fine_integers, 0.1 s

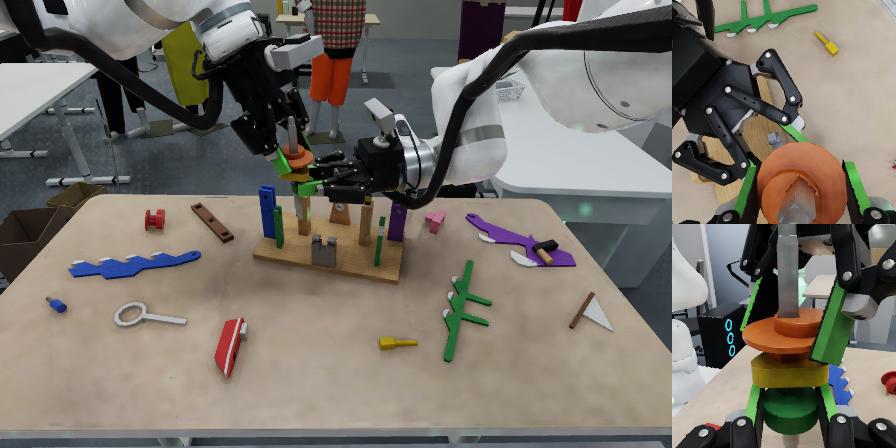R 467 44 231, -26 96 0, 96 26 3, 40. L 463 55 275, -22 -45 -86, -87 50 -4, 60. Camera -75 5 557, 79 -3 -61, -2 -100 2
46654,4433,23093,-9954,-13463,-10299,4035,46267,5454,27494,13312,-23235,4047,6042

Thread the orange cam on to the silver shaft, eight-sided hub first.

46702,4469,23271,-9939,-13452,-10298,26,46268,5469,27141,13301,-23233,4023,7542
